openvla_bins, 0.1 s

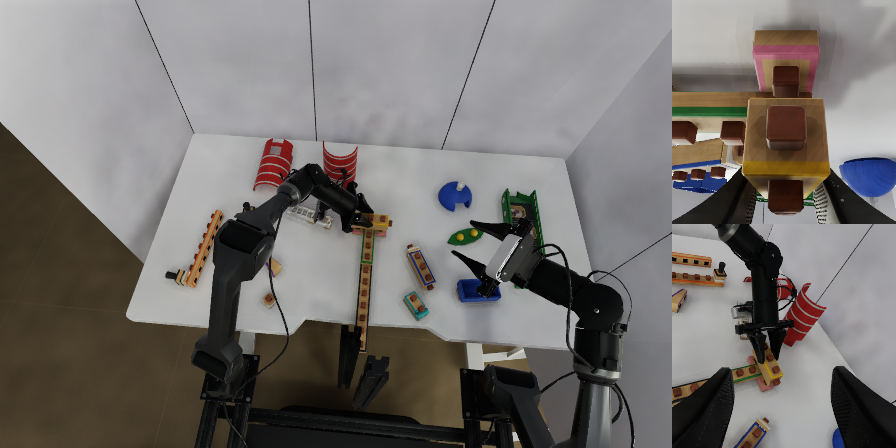R 235 29 713, -64 -39 66, 53 -85 1, 54. L 84 -15 1070, 70 42 58, 12 -87 49, 31. Camera 993, 1 -49 -87

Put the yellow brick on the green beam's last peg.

128 128 128 128 128 128 142 128 129 130 128 128 128 0
